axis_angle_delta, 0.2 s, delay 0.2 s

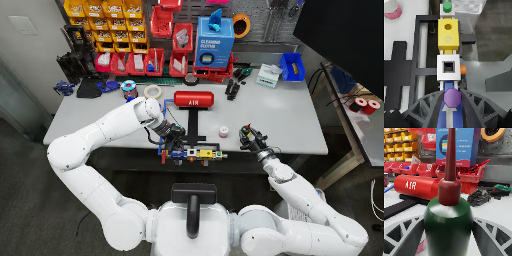R 510 -241 109, 88 46 -9, 46 -89 -1, 44. L 395 70 102, -1 -46 -89, -100 0 1, 20. Camera -143 2 1061, 56 2 -83, 5 -100 1

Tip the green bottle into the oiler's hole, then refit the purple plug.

right position: -2.8 5.7 1.6; rotation: 0.35 -0.64 0.68 4.4; gripper: 0.0
left position: 0.2 -0.1 0.4; rotation: -0.54 -0.84 0.04 0.5; gripper: 0.0
